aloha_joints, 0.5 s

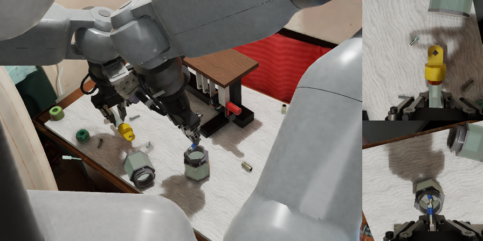R joints 72 68 -100 111 33 -26 -65, 414 -94 134, 15 -16 -97, 71 70 -1, 9. L joints 128 68 -85 -90 -13 9 67, 527 113 76, 14 11 -98, -64 77 0, 20. Camera -123 -199 736, 69 16 -70, 12 -99 -12
[2.238, 1.181, -1.478, -1.564, -0.219, 0.159, 1.172, 0.22, 1.248, 1.179, -1.749, 1.936, 0.578, -0.457, -1.143, 0.10]

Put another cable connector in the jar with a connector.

[2.238, 1.181, -1.478, -1.564, -0.219, 0.159, 1.172, 0.10, 1.236, 1.188, -1.746, 1.938, 0.574, -0.473, -1.134, 0.00]
